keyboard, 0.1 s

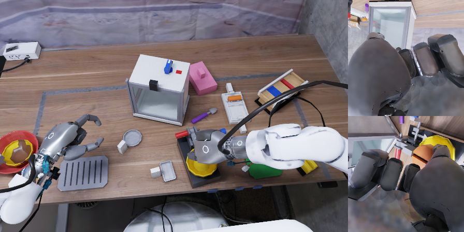R 105 737 338, 13 86 49, 97 -2 -22, 50, tips -36 -128 250, -35 -191 251, -8 -135 152, 11 -139 143, 32 -146 135. L -228 705 390, 72 56 41, -21 -38 90, 37, tips -23 144 241, -22 187 241, 0 141 147, 18 145 139, 35 150 128. Camera 885, 0 84 54, 100 0 0

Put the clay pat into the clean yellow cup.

R> f9 w1 x48 L> z3
